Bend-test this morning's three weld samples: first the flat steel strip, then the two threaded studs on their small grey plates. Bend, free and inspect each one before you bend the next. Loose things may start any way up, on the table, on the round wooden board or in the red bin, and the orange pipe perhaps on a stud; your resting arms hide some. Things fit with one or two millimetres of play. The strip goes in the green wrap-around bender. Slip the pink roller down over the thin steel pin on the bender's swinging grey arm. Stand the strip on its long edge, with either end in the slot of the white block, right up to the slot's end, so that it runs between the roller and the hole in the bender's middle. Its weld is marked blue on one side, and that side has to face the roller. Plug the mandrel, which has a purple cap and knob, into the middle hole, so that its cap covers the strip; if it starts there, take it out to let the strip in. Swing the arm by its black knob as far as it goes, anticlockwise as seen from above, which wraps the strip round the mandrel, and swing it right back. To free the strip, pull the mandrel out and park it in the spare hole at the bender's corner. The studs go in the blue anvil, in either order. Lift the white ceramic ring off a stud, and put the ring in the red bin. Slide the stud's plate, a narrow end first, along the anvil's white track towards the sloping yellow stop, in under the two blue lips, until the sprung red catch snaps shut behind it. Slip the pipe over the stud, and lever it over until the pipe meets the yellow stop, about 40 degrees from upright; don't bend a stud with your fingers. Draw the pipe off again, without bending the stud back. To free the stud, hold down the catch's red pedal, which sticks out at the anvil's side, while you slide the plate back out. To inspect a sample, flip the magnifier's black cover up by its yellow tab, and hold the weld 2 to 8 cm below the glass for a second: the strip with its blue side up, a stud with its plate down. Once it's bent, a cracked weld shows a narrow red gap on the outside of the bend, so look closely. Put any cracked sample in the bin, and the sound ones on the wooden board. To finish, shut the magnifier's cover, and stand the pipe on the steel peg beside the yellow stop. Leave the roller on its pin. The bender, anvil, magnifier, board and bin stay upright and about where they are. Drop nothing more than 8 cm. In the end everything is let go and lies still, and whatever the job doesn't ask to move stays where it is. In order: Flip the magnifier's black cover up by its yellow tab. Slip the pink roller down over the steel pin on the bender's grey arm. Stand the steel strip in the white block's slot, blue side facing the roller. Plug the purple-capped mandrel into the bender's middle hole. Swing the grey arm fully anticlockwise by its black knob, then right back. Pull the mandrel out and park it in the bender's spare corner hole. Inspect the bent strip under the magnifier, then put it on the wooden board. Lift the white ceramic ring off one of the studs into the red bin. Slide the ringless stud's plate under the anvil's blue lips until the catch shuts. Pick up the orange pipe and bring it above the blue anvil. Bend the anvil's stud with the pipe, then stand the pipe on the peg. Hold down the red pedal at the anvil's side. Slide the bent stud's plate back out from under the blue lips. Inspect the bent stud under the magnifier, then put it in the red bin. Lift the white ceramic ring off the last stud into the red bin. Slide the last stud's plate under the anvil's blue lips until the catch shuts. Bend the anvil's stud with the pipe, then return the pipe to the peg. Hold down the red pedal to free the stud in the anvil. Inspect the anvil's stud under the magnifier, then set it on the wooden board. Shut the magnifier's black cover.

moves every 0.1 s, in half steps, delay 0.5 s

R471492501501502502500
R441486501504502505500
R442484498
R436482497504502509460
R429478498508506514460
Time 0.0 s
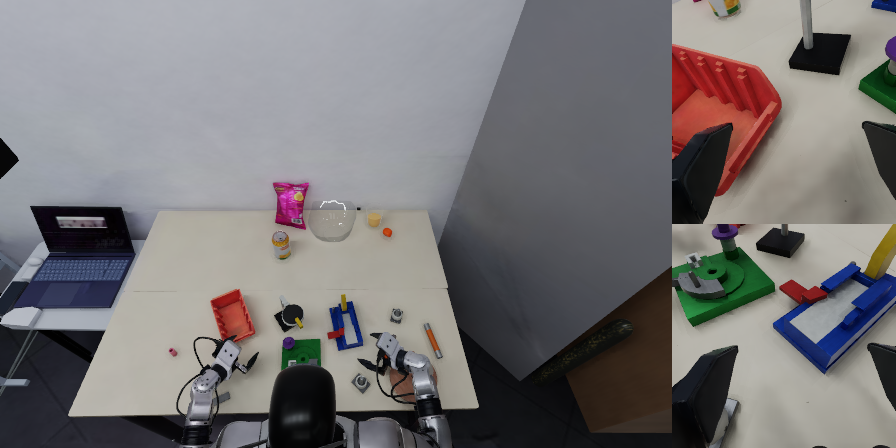C549 R528754351421543544549501587082e565733283 L438756354543541580583517447083e425737270

R424476494509506516460
R424476494512506516460
R420478496513508518463
R429482498512508516480
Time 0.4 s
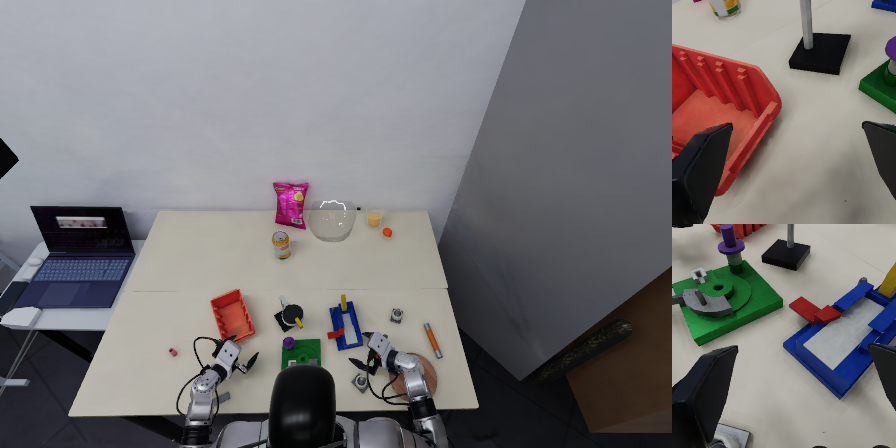C549 R519752351421540547551500586068e563736283 L438756354543541580583517447083e425737270

R433484500513508518500
R437486502513506518500
R438486503513506518500
R460494502507504510500
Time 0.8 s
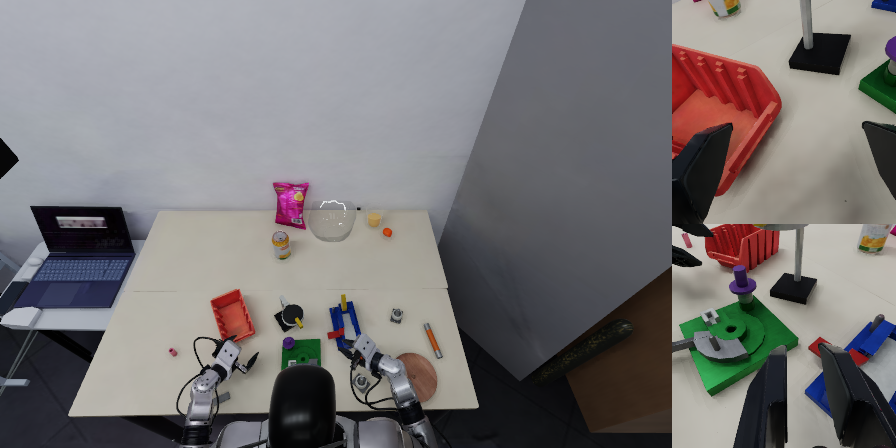C549 R506747351420527553555500583001e557740283 L438756354543541580583517447083e425737270

R465494503509502509500
R466494505509502509500
R464492504507502510500
R468492501506500508500
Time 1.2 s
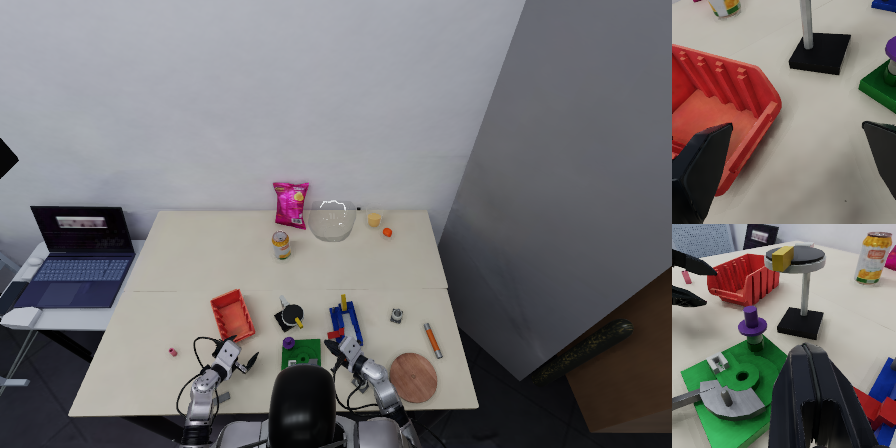C549 R496745352421515560560501580000e550745282 L438756354543541580583517447083e425737270

R473492500506500508500
R473492500506500508500
R473492500505500506500
R473492500506500505500
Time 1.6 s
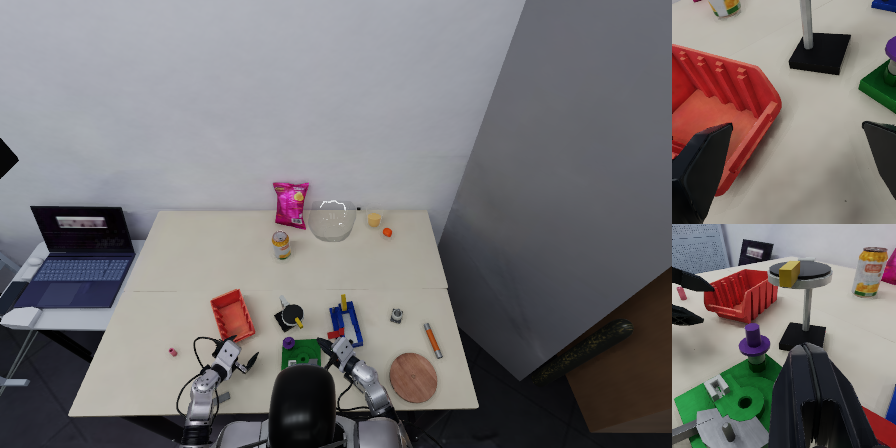C549 R491744354423508563563501578000e546747282 L438756354543541580583517447083e425737270

R477494499505498504500
R482494496
R486494495
R485494493
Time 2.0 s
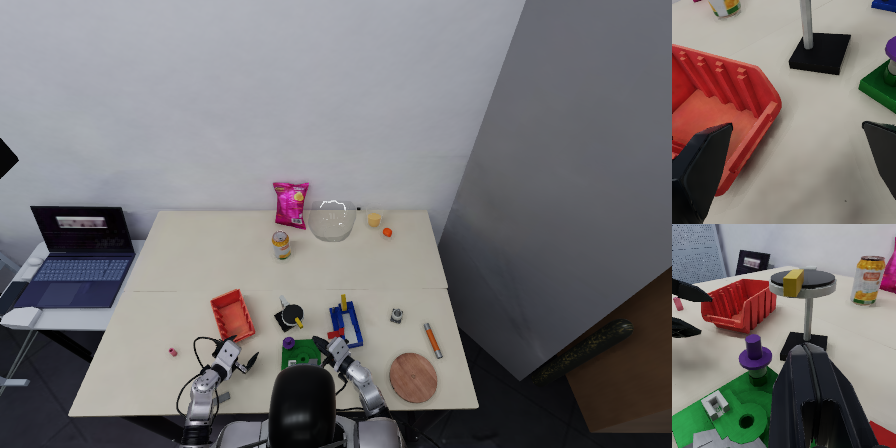C549 R488744355424504565565501576000e543748282 L438756354543541580583517447083e425737270

R486494495
R486492495
R491494494
R495496496
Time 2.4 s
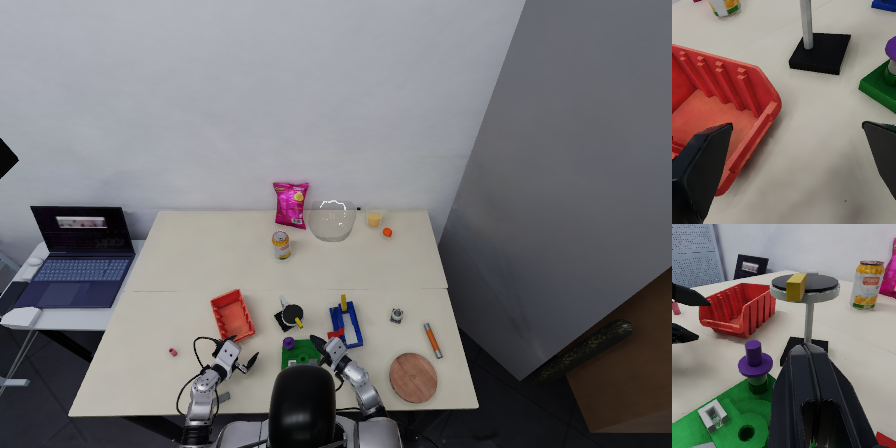C549 R487744355424503565565500576000e542748282 L438756354543541580583517447083e425737270

R496498498
hold
hold
hold
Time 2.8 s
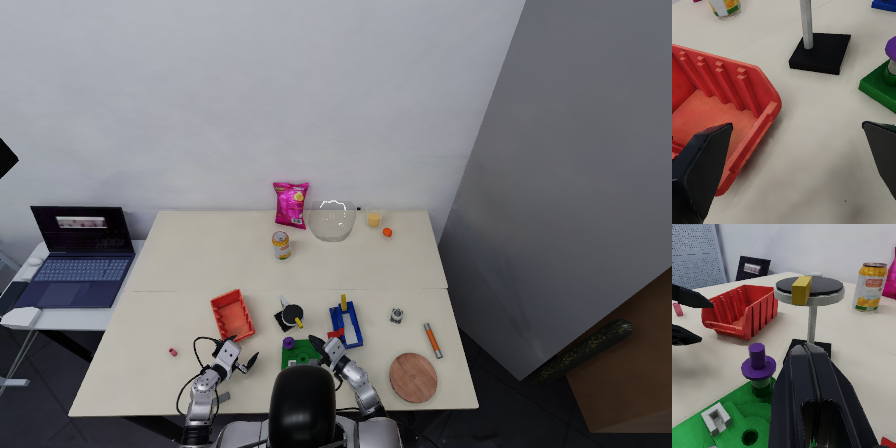C549 R486743355423502564564500577000e542748283 L438756354543541580583517447083e425737270

hold
R486496518500502503500
R472492536500504503500
R465496540
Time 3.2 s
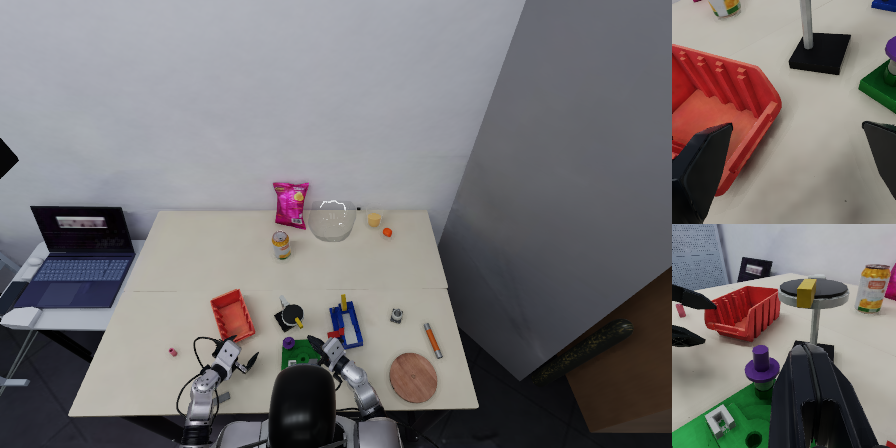C549 R485743355423501564564500577000e541749283 L438756354543541580583517447083e425737270

R468502534
R481480519
R491456509
R493436508
R491430514
R485436523
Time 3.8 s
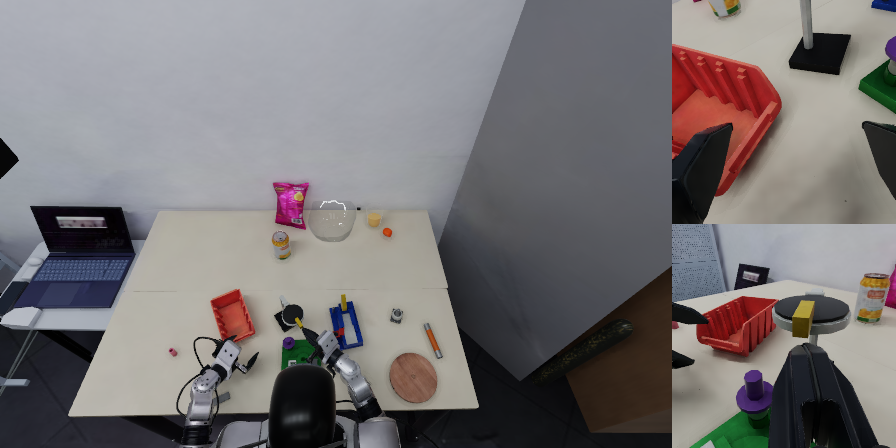C549 R480741361424499565565501576000e537749289 L438756354543541580583517447083e425737270

R482442530
R480458534 L481484481494492499500
R480472534 L463470463490484497500
R480482534 L454456454490480497500
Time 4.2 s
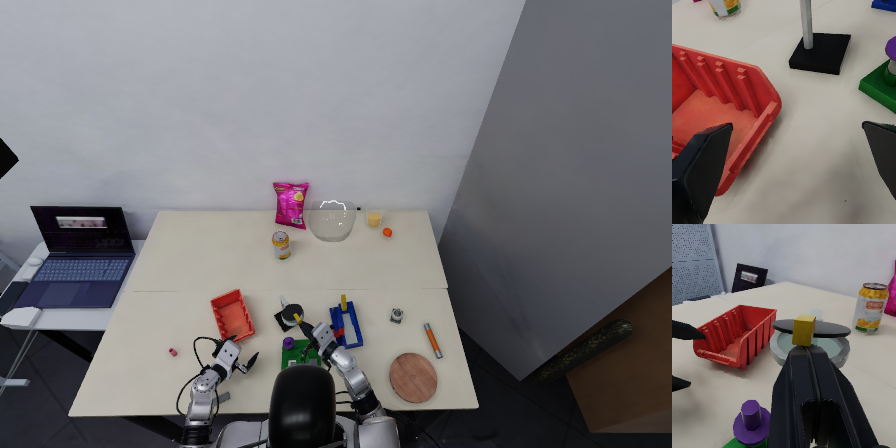C549 R478733363425501566566500575000e535748295 L438756354543541580583517447083e425737270

R482486533 L447454457490476497460
R482490533 L441460456488474497460
R482492533 L434466454488474497471
R484492529 L429476458488472497490
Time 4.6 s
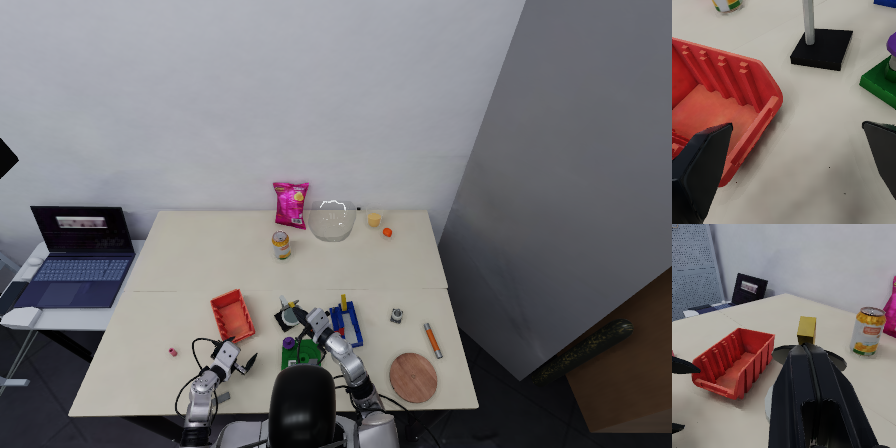C549 R474722368424500565565499576000e531745305 L436755352541543580584516449083e424736268

R487494527 L424482461485472496500
R489496523 L431488466485474496500
R489496523 L426500473485472496500
R489496523 L421508476484468495500
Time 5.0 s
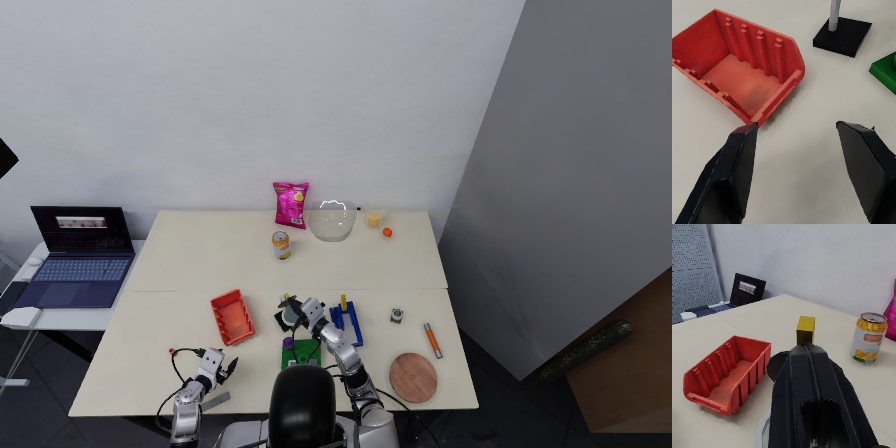C549 R470719374424501565565500576000e527742311 L425749342528550582592510462043e423732261

R490496520 L428510483486472495500
R495496514 L427516492485472496500
R498494507 L422522498485470496500
R500492503 L428522500485472496500
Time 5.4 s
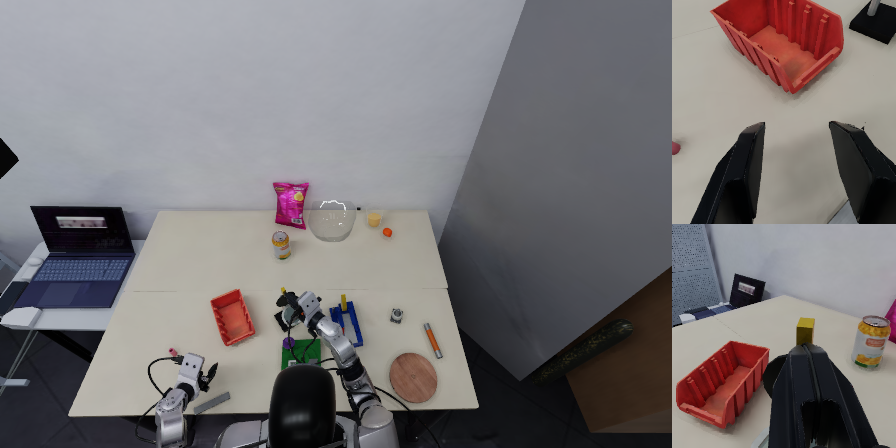C549 R468719377424501565565501576000e526740313 L415747337518555581597506475041e422728259

R508490494 L429530508482470496500
R515490487 L429532518482470499500
R519490481 L430534519482470499500
R520494483 L441532518483474497500
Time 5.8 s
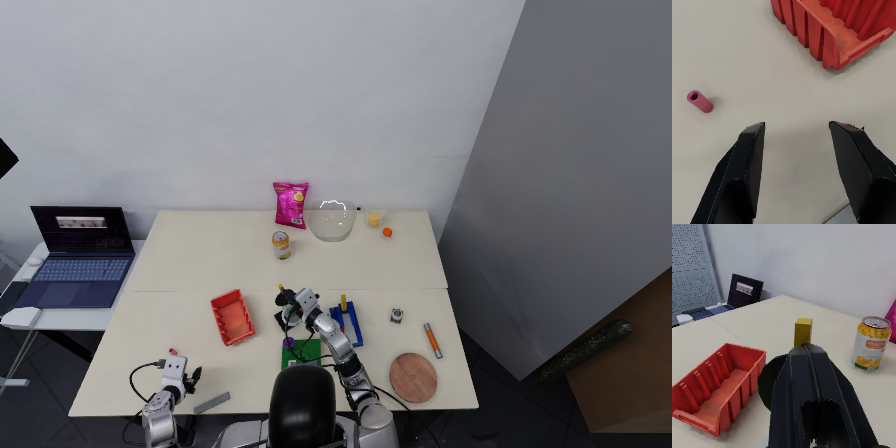C549 R467720380425502566566501575000e525739315 L403749335507562578599502490041e420727261

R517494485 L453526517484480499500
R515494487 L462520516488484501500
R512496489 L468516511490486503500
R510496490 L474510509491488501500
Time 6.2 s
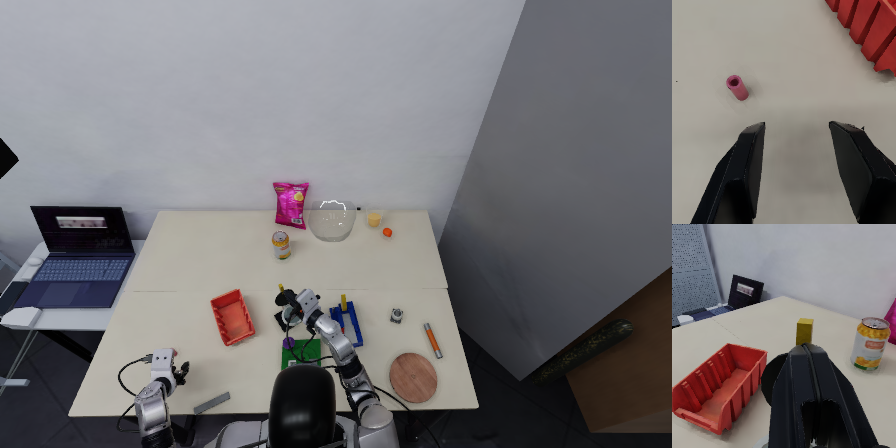C549 R468719378425501566566501575000e525739314 L392753339497568573600499506041e416726269

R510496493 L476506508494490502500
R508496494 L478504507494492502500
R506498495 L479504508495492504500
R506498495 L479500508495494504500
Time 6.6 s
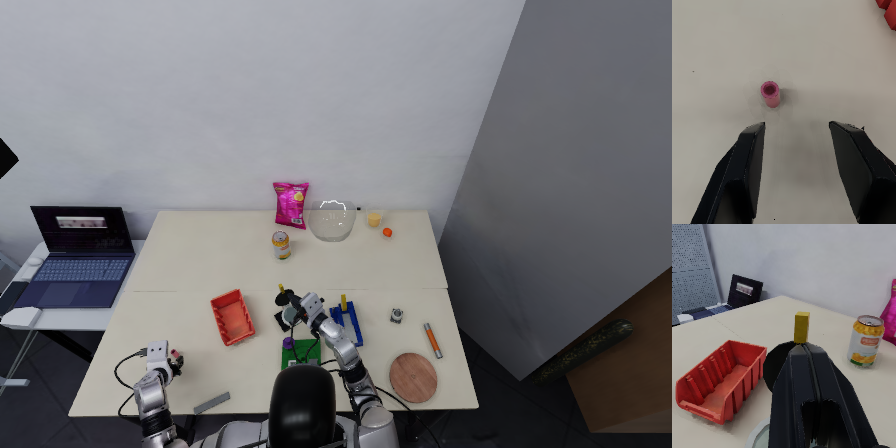C549 R471718376425501566566501575000e527741312 L385758343490574567598497518041e414725278

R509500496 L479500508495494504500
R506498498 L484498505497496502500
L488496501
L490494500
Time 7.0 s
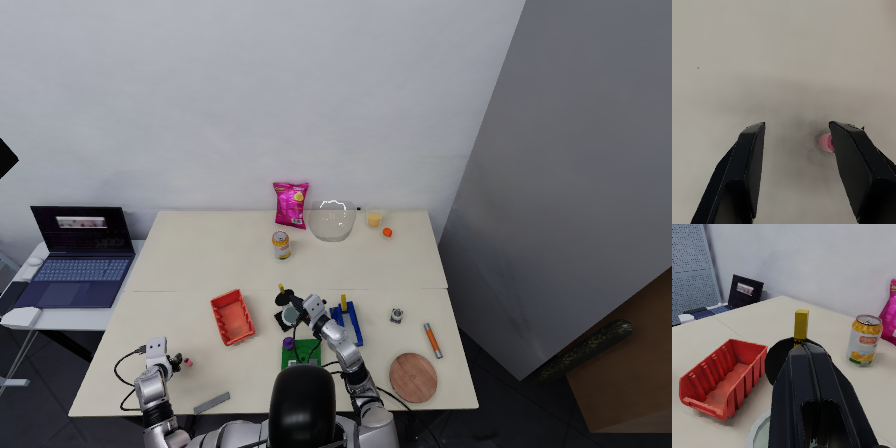C549 R472718374425501566566501575000e528741311 L383759345488576564598497522041e414724282

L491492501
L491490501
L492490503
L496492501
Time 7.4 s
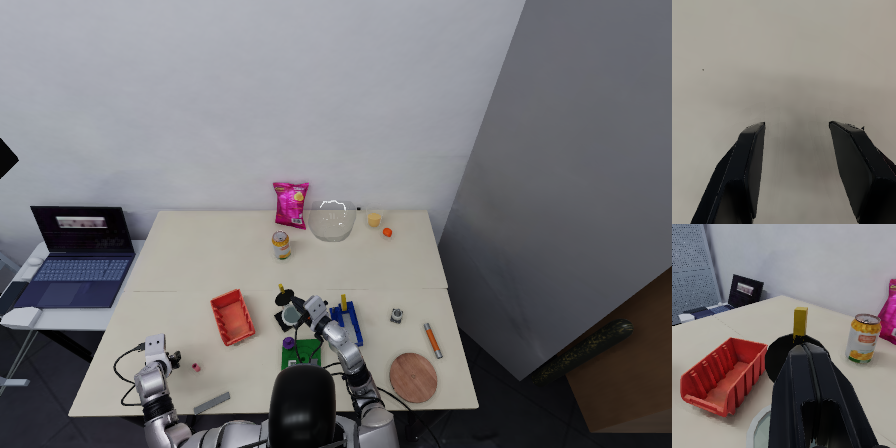C549 R473718374425501566566501575000e529742311 L381761346487577562597497525041e413724285

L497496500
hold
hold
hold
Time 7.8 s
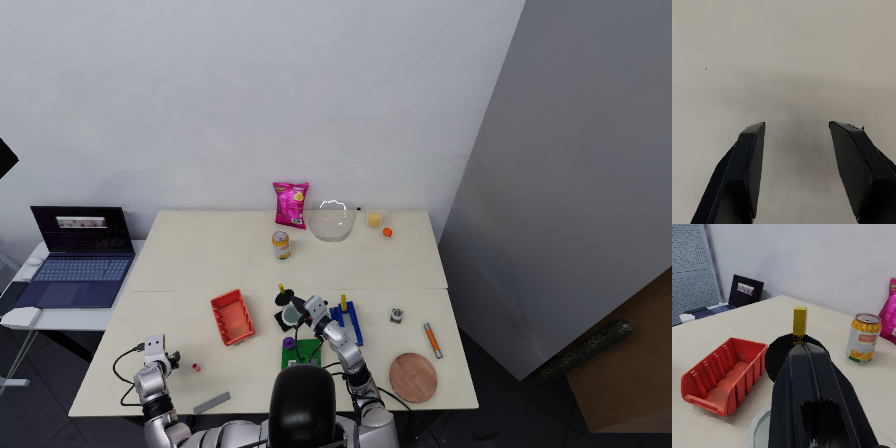C549 R474718374425501566566501575000e529742311 L381760346486577562597498525041e413723285

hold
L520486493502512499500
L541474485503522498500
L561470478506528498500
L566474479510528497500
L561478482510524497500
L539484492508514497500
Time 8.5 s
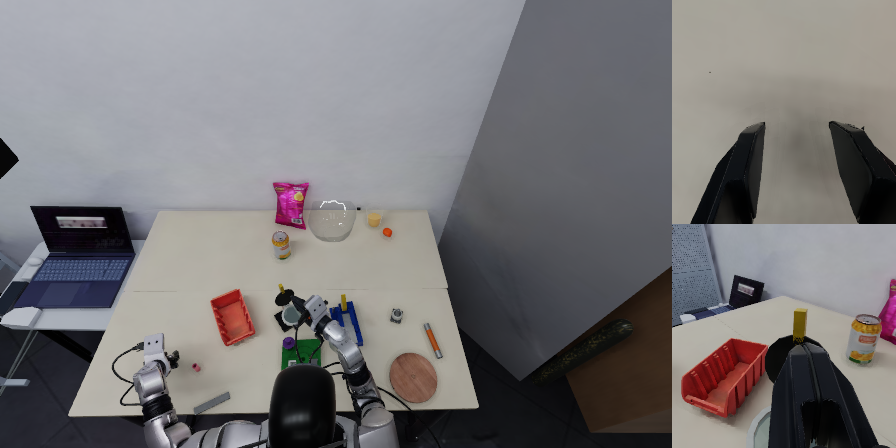C549 R474718374425501566566501575000e529742311 L380759346486577562597499524041e413723284

L535494497503508498500
L532508494500506497500
L533512491498506497500
L526510491
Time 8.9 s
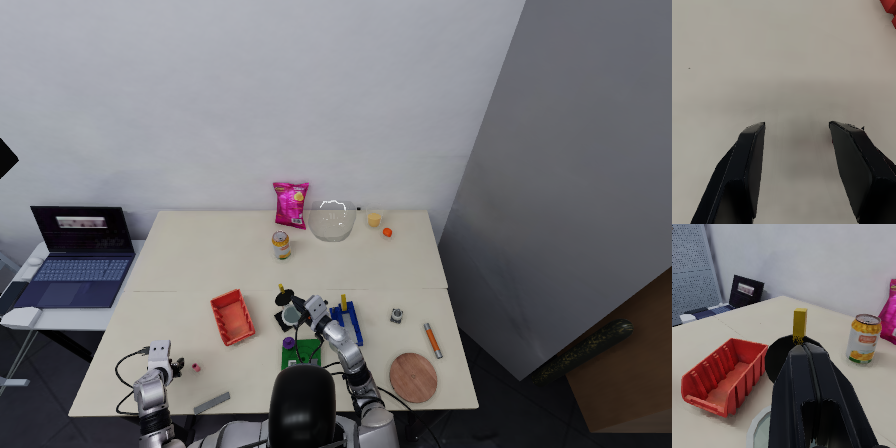C549 R474718374425501566566501575000e529742311 L389756340495576565600500508041e413723276

L523510491498502497500
L521512492
L520510493498502497500
L520510493498504497500
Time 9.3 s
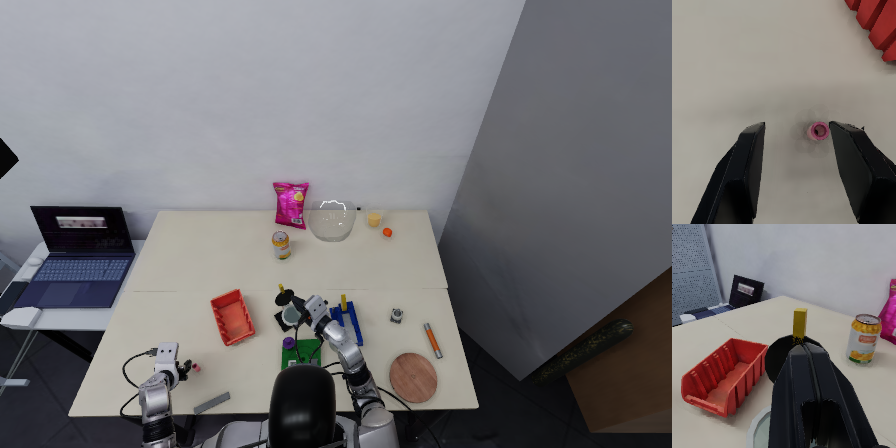C549 R474718374425501566566501575000e529742311 L395755340498575566600501502041e414724273

L519510491
L515510494
L509508496
L505508496
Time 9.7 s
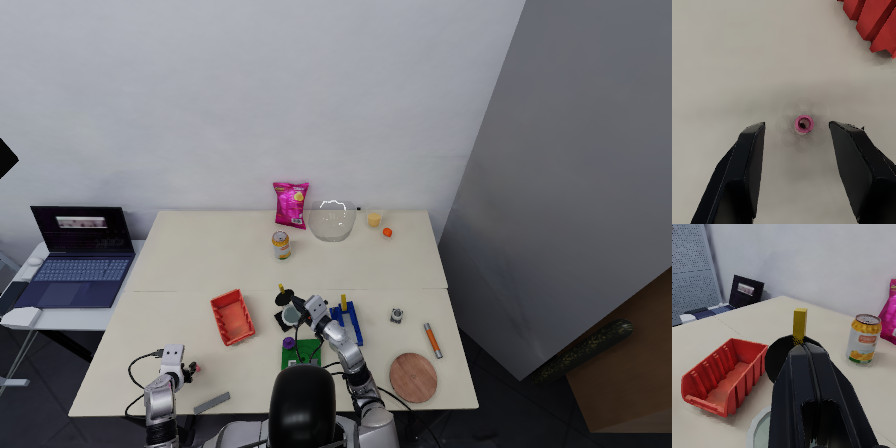C549 R474718374425501566566501575000e529742311 L397756339499576565600501501041e415725271

L505508496
L505508496
L505508496
L505506496
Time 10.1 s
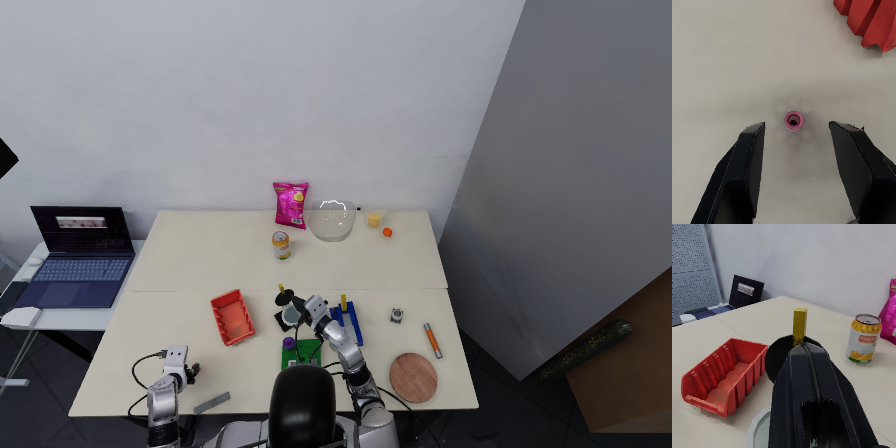C549 R474718374425501566566501575000e529742311 L399756338499576565600502499041e415725271

L502504496
hold
hold
hold
hold
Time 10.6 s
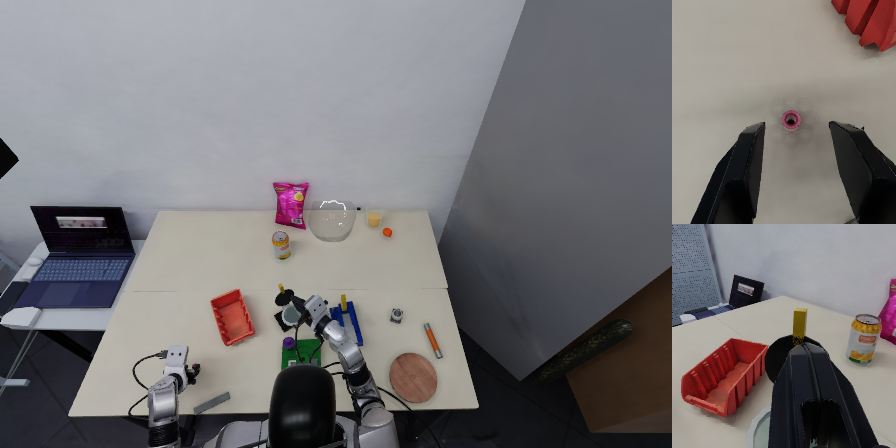C549 R474718374425501566566501575000e529742311 L400757338500576565600500499041e416726271

R526508491498504497500 L496520508
R551516485492508493500 L491540514
R571518478491510491500 L490546517
R576518474490510493500 L489540513
R559514479492508496500 L494528509
R559514479492508496500 L496522508
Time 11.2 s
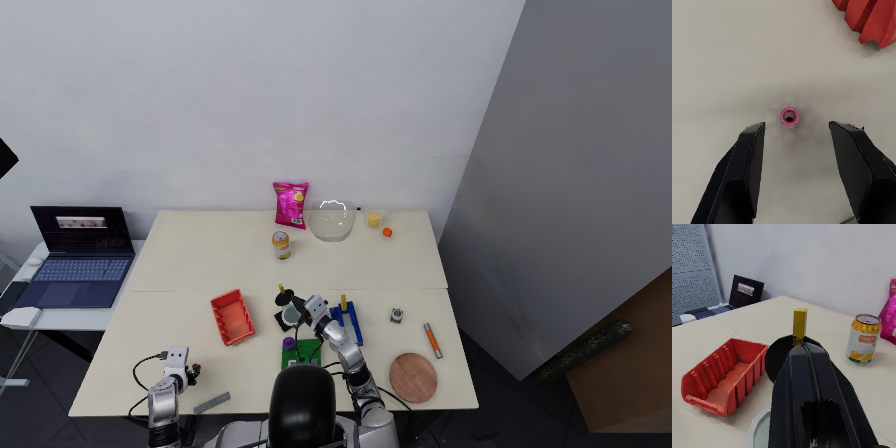C549 R474718374425501566566501575000e529742311 L400758338501576564600500499041e416726270

R566520479491510494500 L496518508
R560518481492510493500 L496514508
R532508489495504496500 L496508505
R511504495 L495502504
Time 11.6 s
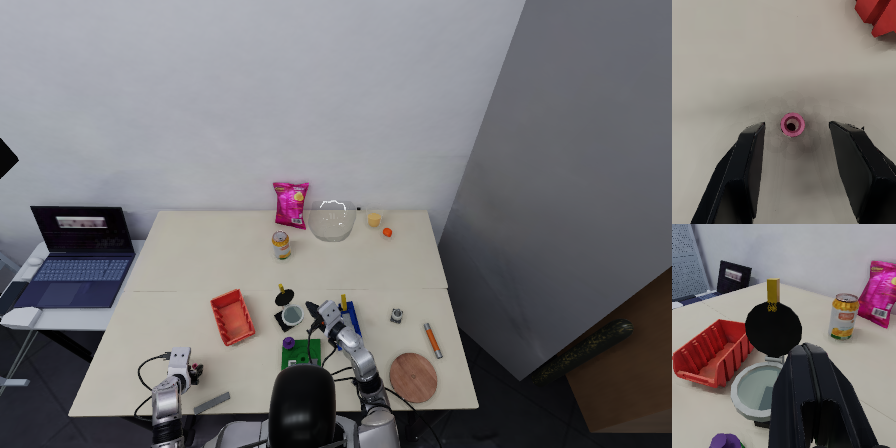C549 R487722370430509570571501571000e536744307 L400765340502576565600498499041e417728272

R504506499 L497500502500500503460
L497500502500500503460
L498498504500502503475
R503504500 L497500502500502503486
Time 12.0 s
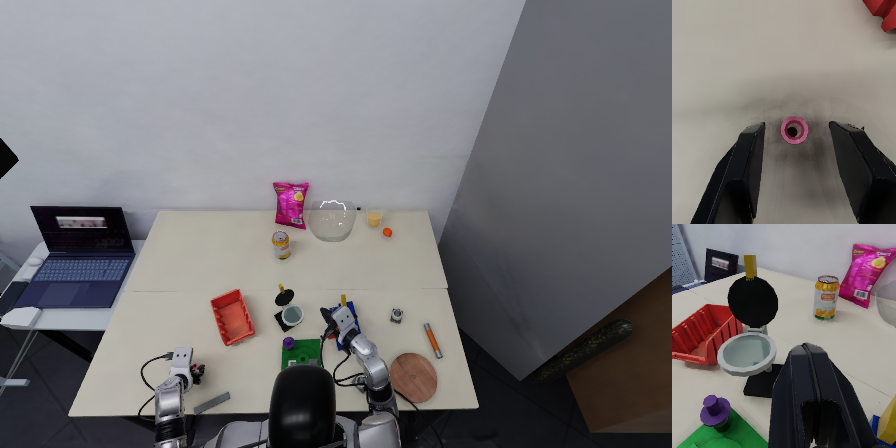C549 R496724367433514573574502567000e540744304 L400768341502576564600498499041e417729273

L497500502498500501485
L498500501500500500485
L499478498
L499456498
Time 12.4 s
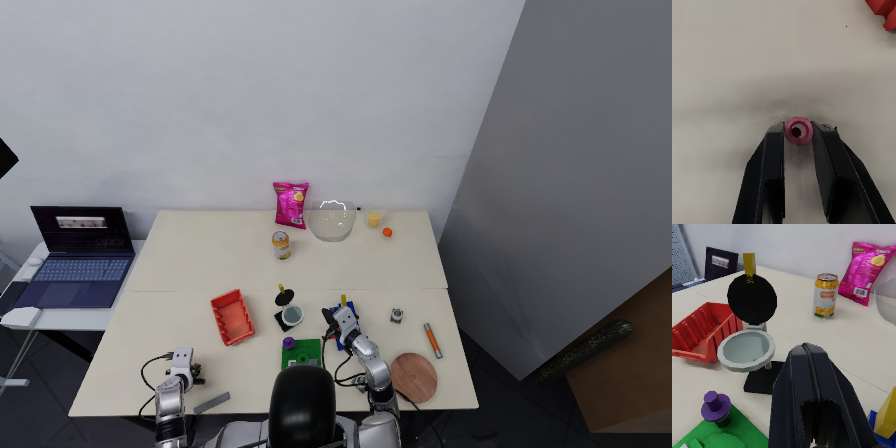C549 R496724367433514573574502567000e540744304 L400768341502576564600498499016e417729273

L498450487504512495490
L498456474507524490490
L506458468509534486490
L519452471512540486490
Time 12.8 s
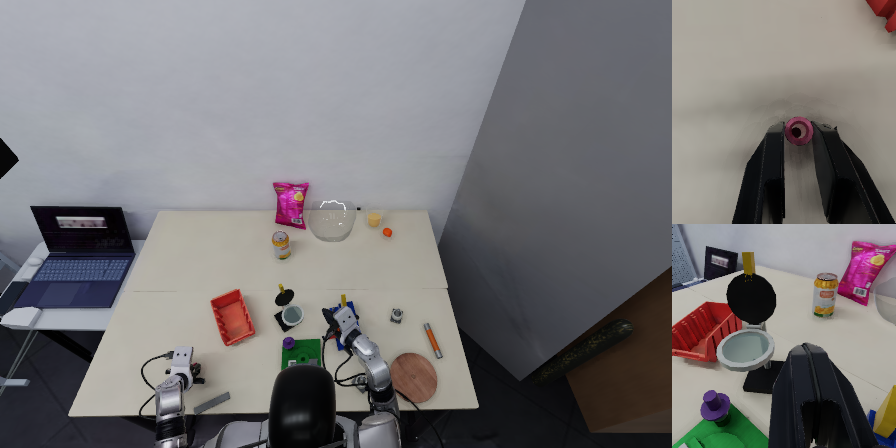C549 R496724367433514573574502567000e540744304 L399768341501577564600499499016e417729273

L538448474511542487490
L552446477509544489490
L568446485507542490490
L576448489507538490490
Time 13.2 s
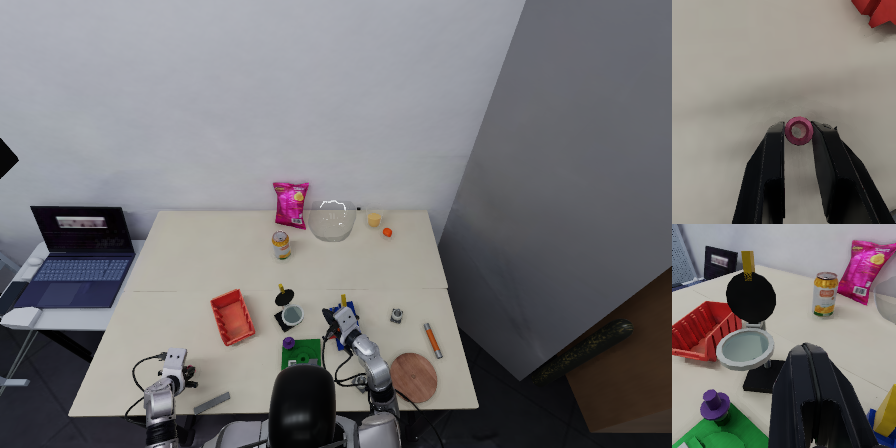C549 R496724367433515573574502567000e540744304 L398762337509577563600497491016e415724270

L570456494506530491490
L571462495504526492490
L575466494502526493490
L582466494500528493490
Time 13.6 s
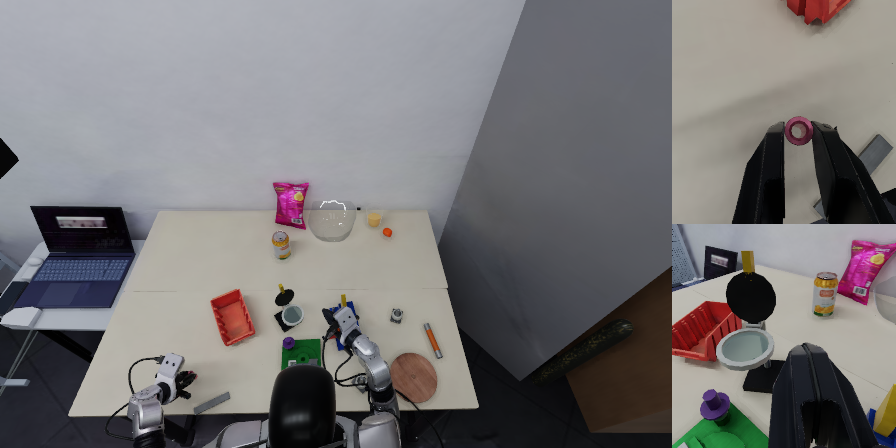C549 R496724367433515573574502567000e540744304 L404754331529574561594490466016e414718265

L556476496499518496490
L558480497499516496490
L566480499499518496490
Re512498499 L582478500499522496490
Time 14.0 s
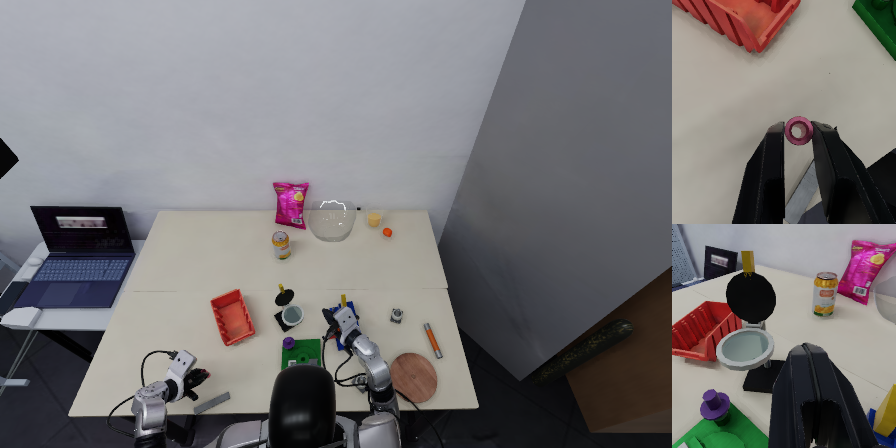C549 R496724367433515573574502567000e540744304 L416747330543571556585488449016e414716263

Re512498499 L558484497499516496490
L559490499498514494490
R496500498 L568492502498516497490
L586490502498520497490
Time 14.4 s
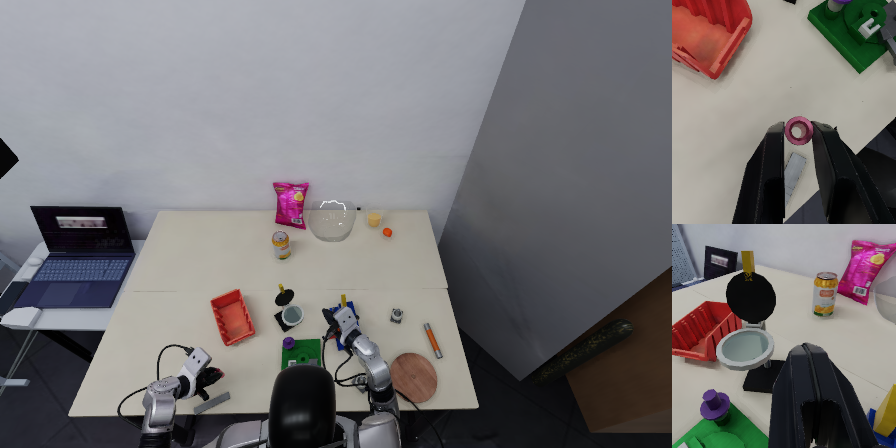C549 R496724367433515573574502567000e540744304 L428743330551571549578487438016e413715264

L558498495495514496490
L558502495493514498490
L566504502494514499490
L584502503494518499490
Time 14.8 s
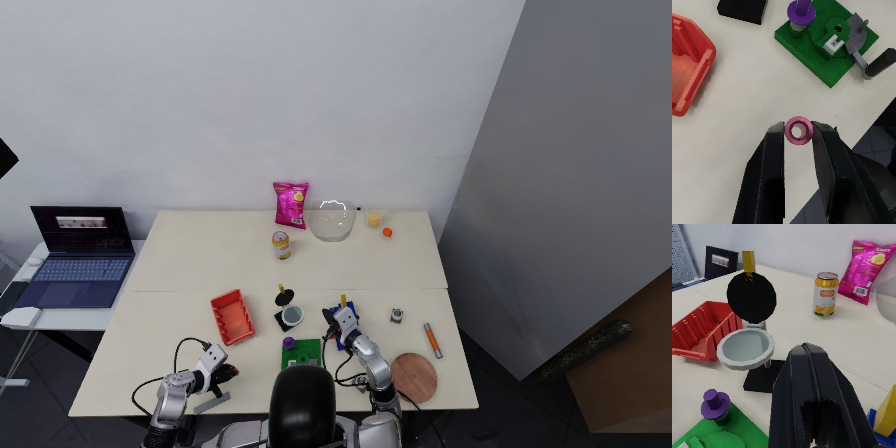C549 R496724367433515573574502568000e541744304 L440740331557570543569488429016e412714269

L558510495490512497490
L560516494489512498490e497470537
L566520502493514500490e499460546
L585514507496518498490
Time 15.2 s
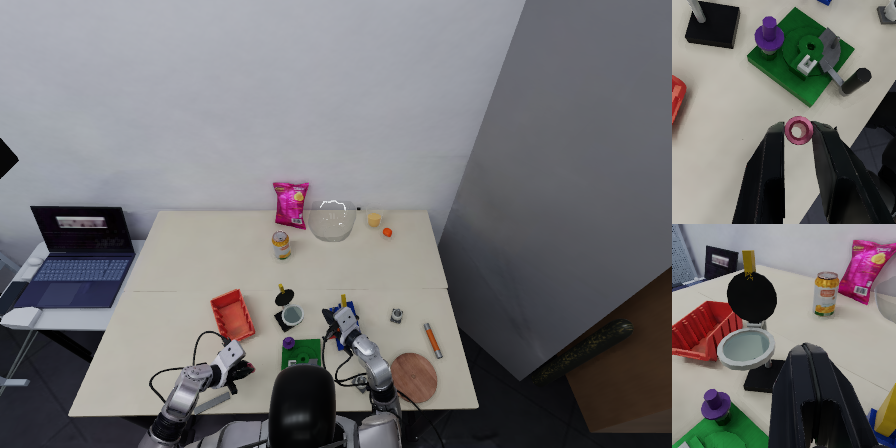C549 R496725367433515573574502568000e541744303 L450739332560570539563490423016e411714275

L558516502494510495490
L554528500490508500490
L559536506492508503490
L571532512496512505490
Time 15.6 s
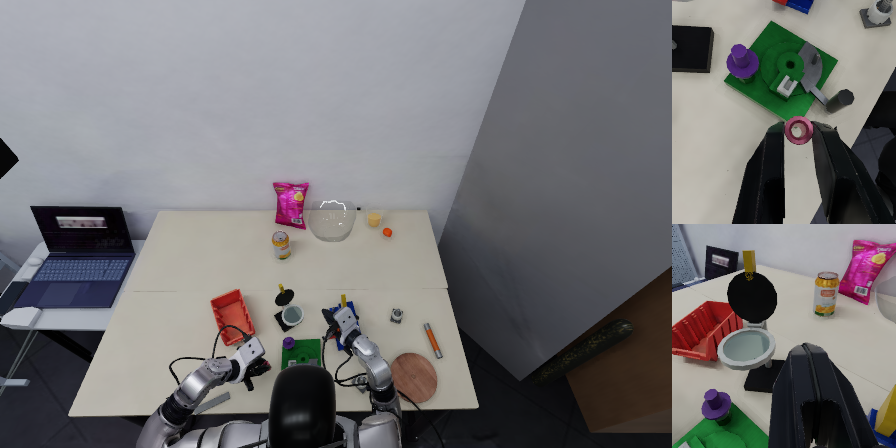C549 R496725367433515573574502568000e541744303 L461739333561572533555492417016e410712285

L544540500490508507490
Re512496499 L531536502493506508490
Re512496499 L525532507498504507490
L528524512502504506490
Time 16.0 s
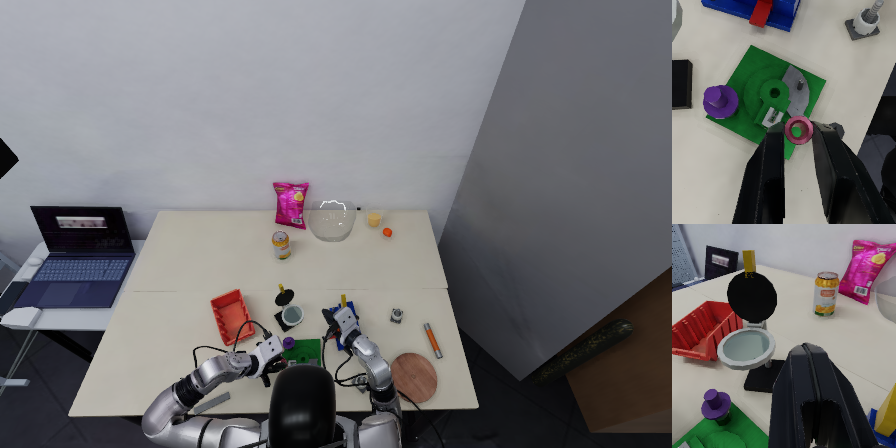C549 R496724367433515573574502568000e542744303 L473741336563572530547495412016e412709296

L521520515505502506490
L519516513
L515512511502502503490
L515508511
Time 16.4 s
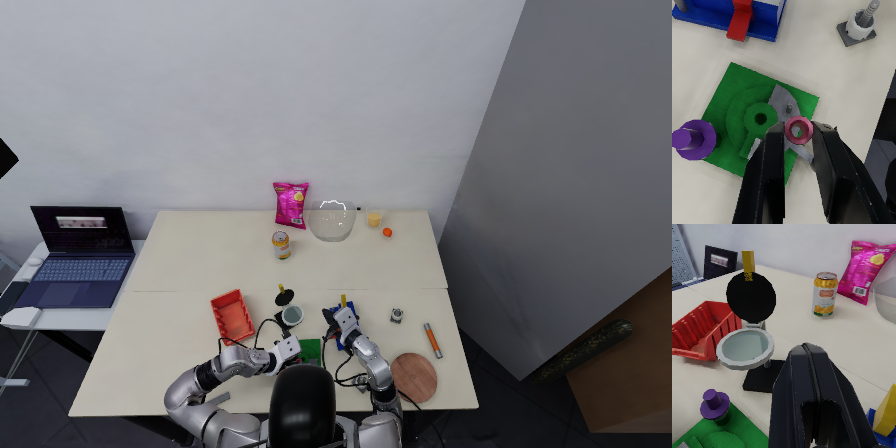C549 R496724367433515573574501568000e542744303 L483747337562574523541494409016e418715308

L514508509502502503490
L516508508
L516506508504504502490
L511502509
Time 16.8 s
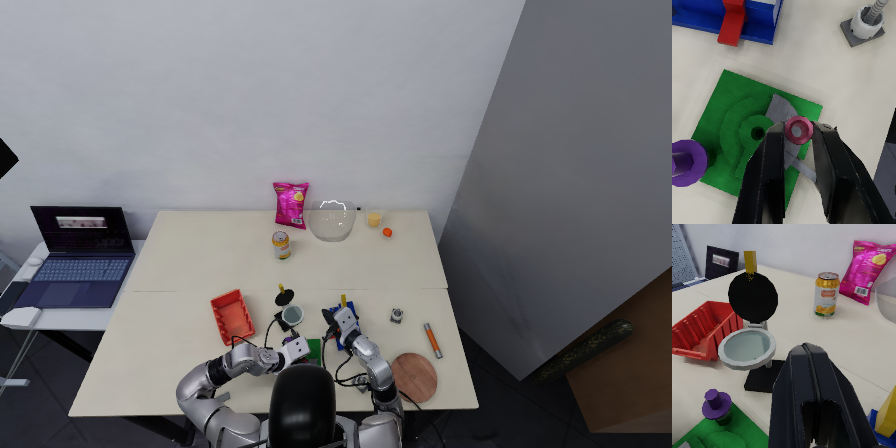C549 R496724367433515573574502568000e543744303 L486750338560576524540497408016e421718312

L508498507
L505496504
L507496502
L507494502
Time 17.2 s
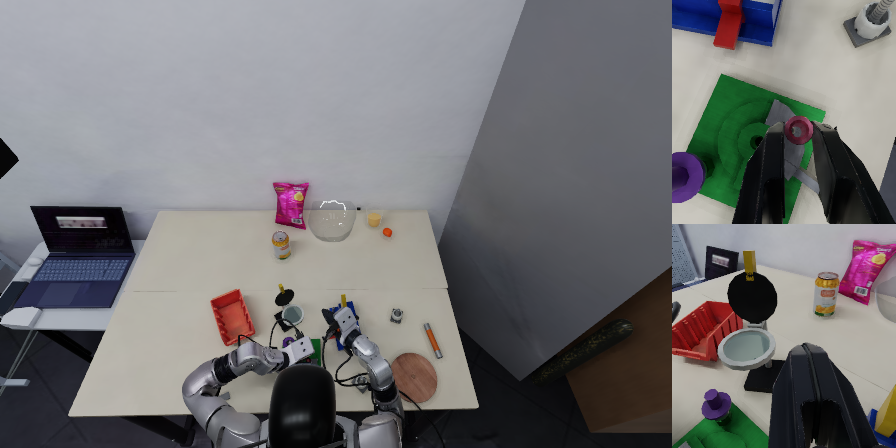C549 R496724367433515573574502568000e543744303 L488752339559577524539498408016e423719313

L507494502
L504496502
hold
hold
